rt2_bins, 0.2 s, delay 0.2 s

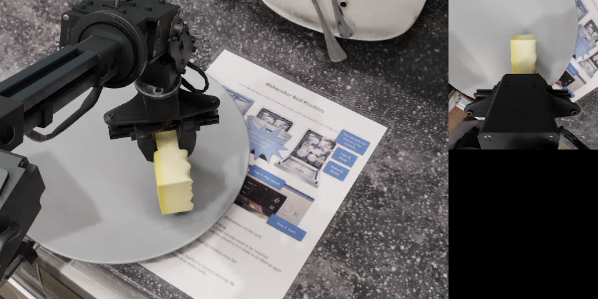R 270 75 77, -1 1 -100, 71 -70 -1, 20. Camera 21 -160 579, 45 31 -83, 56 -83 0

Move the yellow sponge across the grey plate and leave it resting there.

0 128 129 127 128 128 128 217
